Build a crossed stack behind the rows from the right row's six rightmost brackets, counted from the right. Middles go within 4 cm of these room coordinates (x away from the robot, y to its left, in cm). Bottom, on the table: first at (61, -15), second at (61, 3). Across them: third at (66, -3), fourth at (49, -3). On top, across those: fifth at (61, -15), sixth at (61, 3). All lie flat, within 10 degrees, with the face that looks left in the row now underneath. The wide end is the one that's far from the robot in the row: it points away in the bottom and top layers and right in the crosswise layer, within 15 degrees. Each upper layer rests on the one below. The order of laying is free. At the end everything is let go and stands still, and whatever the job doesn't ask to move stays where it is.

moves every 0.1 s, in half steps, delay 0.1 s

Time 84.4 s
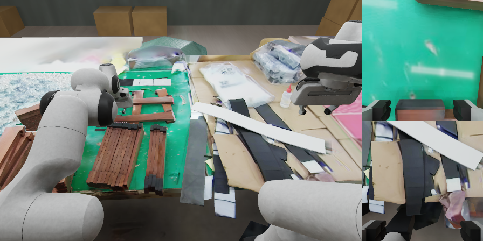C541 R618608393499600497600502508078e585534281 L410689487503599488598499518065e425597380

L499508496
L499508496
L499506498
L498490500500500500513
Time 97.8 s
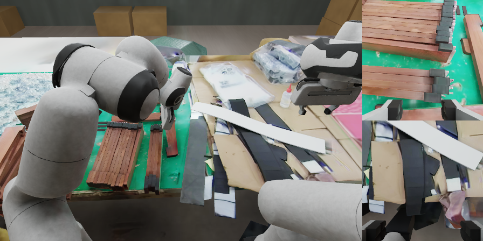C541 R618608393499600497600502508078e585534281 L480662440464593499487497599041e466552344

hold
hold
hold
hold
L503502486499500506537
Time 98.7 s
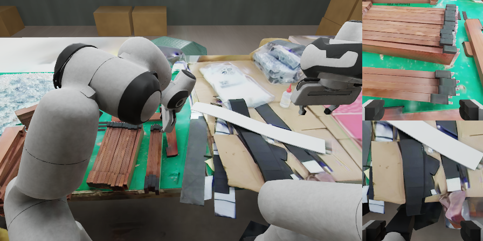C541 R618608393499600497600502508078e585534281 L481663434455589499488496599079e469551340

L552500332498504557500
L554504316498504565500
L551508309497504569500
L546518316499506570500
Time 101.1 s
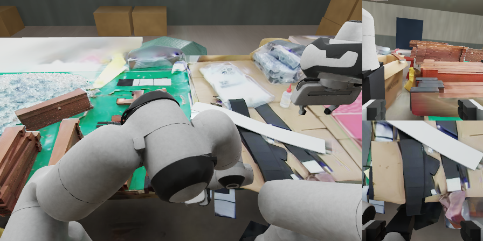C541 R618608393499600497600502508078e585534281 L497676368403524501499492600077e497568319

L500494498
L500496498
L500496498
L499496498
L499496498
L499496498
L499496498
L499496498
L499496498
L499496498
L499498498
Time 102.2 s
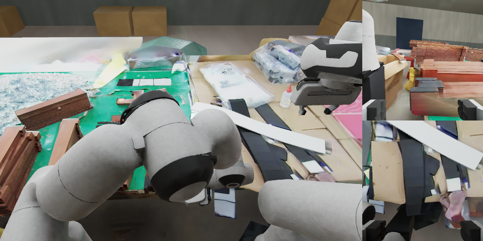C541 R618608393499600497600502508078e585534281 L497676368403525501499492600077e497568319

L497500497
L497500497
L497500497
hold
hold
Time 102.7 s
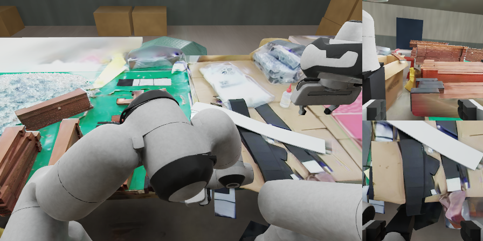C541 R618608393499600497600502508078e585534281 L497675368403524501499492600077e497567319

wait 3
L489504503
L476508504
L457514508
L440518510503498497500
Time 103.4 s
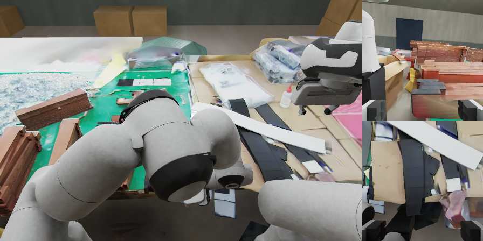C541 R618608393499600497600502508078e585534281 L495676367403524500499493600077e496567319

L433518514
L432516516
L440514516
L451514517
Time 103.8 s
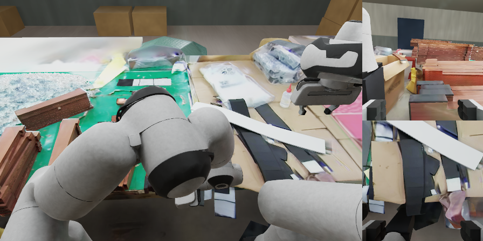C541 R618608393499600497600502508078e585534281 L486679367403525498496494600077e495566320

L461514515506502499500
L469516515506504499500
L479514518506506499500
L485512519506506499500
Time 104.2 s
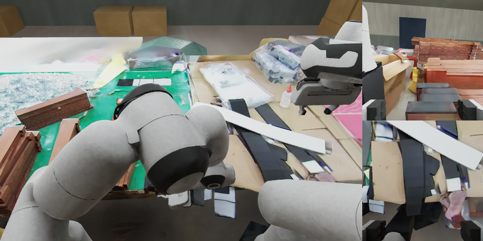C541 R618608393499600497600502508078e585534281 L481681367403525496495495600077e495565321

L489508520506506499500
L493504521506506499500
L495504521508506502500
L495502519508506502500
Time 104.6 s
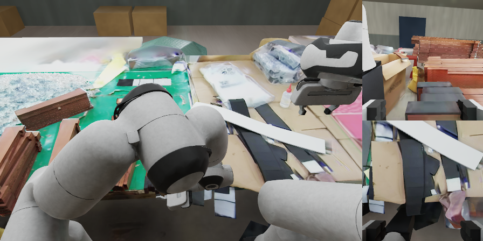C541 R618608393499600497600502508078e585534281 L481682367403526496495495600077e495565321

L495502519508506502500
L496504516506504501500
L497504512
L499504506
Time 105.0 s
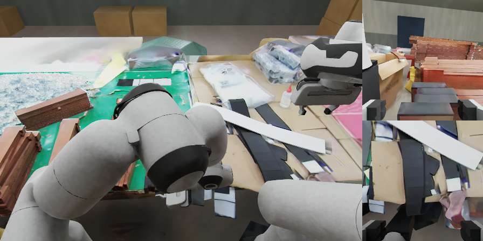C541 R618608393499600497600502508078e585534281 L480682369403526499497492600077e494565321

hold
hold
hold
hold
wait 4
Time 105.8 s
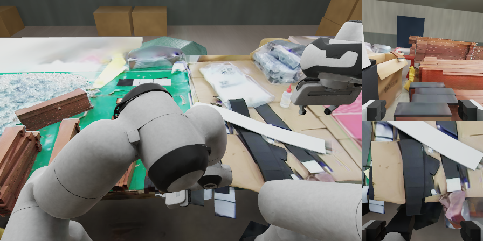C541 R618608393499600497600502508078e585534281 L480682369403525499497491600077e494565322

hold
hold
hold
hold
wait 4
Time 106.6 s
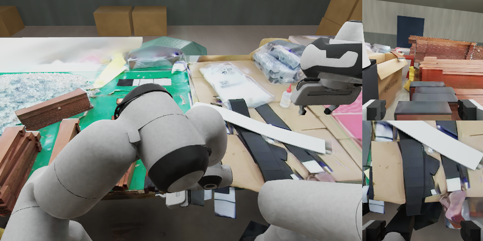C541 R618608393499600497600502508078e585534281 L480682369403525500497491600077e495565322

hold
hold
L500498500500500500464
L500498500500500500464
L500498500500500500478
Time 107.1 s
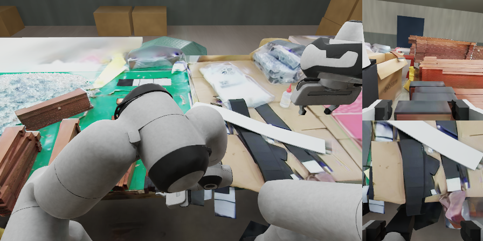C541 R618608393499600497600502508078e585534281 L480682369403525500497491600052e495565322

L500498500498500500490
L500498500498500500490
L500498500498500500490
L504484501
L508470502
L514434510499500496490
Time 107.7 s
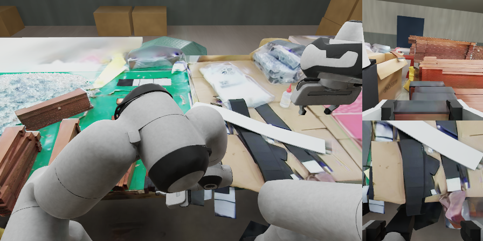C541 R618608393499600497600502508078e585534281 L480682370403525500497491600052e494564321

L517398516499500494490
L517372539499498471490
L516362560498498450490
L492386584496498433490
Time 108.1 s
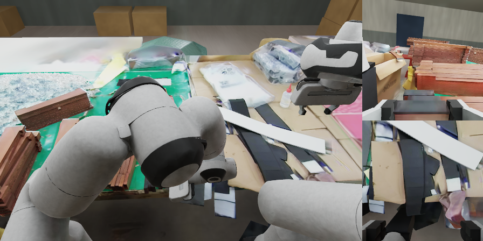C541 R618608393499600497600502508078e585534281 L485671375405532501497490599052e487557322

L466418597496496423490
L439454604495496420490
L426480607497496421490
L423494613496498423490
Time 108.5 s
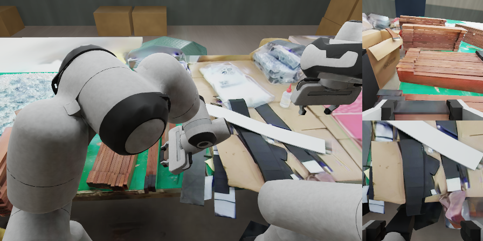C541 R618608393499600497600502508078e585534281 L481662394424565499492492599052e471545325

L426498616498500423490
L426500624500500424490
L427500628499496421490
L420502639500496424490
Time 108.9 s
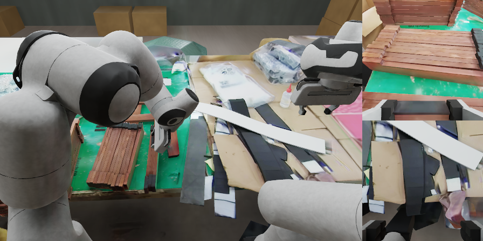C541 R618608393499600497600502508078e585534281 L470663415453588499489495599052e458541331

L414502650502496426490
L410504663504496435490
L412512674504498441490
L411522678504498451490
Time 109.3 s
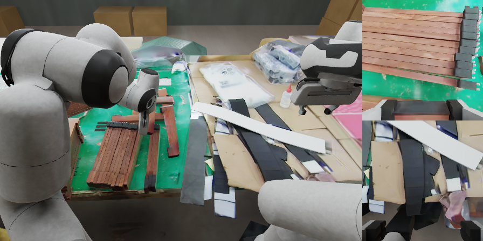C541 R618608393499600497600502508078e585534281 L454662436487599498486500599052e450544342

L410528682504498458490
L411534678502498466490
L411532676502500467490
L428552651503500472490
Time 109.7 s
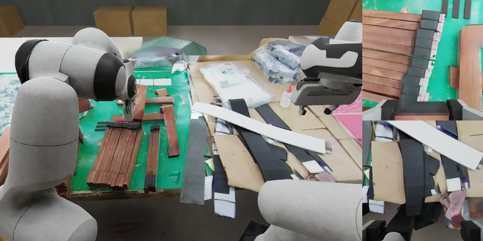C541 R618608393499600497600502508078e585534281 L437666459504600499484502599052e443555357

L444570626504500476490
L471582585504502483490
L493584554503502486490
L508564533503502488490
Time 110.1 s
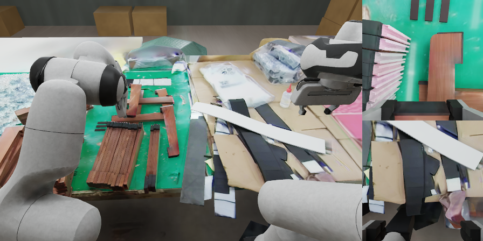C541 R618608393499600497600502508078e585534281 L428679472511599498484504599052e438568369

L513540524505502489490
L509518521508502492490
L507512514506502491490
L504510509506500493490
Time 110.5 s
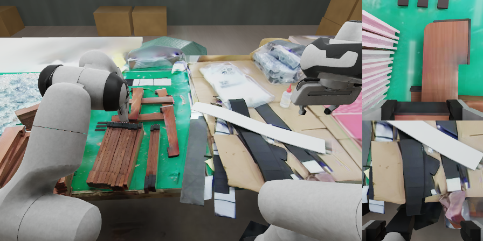C541 R618608393499600497600502508078e585534281 L429684474512599498485504599052e437574373

L504508509504500493490
L504506507504500493490
L504506507504500493490
L504506507504500493490
L504506507504500493490
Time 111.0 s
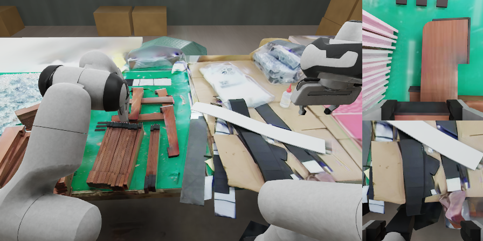C541 R618608393499600497600502508078e585534281 L429685474513599499485503599052e437574373

L502504507503500495490
L501502506
L501500504
hold
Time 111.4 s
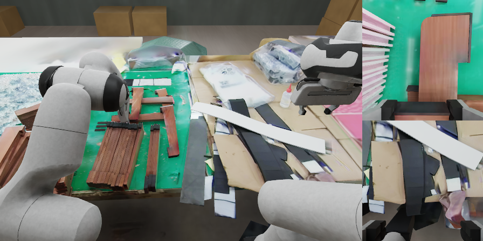C541 R618608393499600497600502508078e585534281 L430685475515599500485502599052e437575373

hold
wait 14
L500498500500500500514
L498498500500500500514
L499498498500500500512
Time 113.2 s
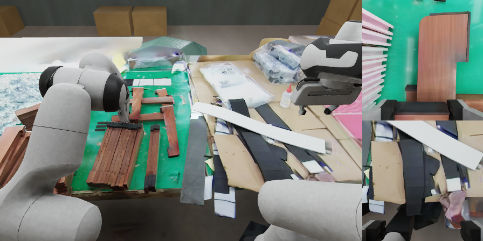C541 R618608393499600497600502508078e585534281 L430685476515599501485502599067e437575373

L499500496
L499502494
L499502494
L499502494
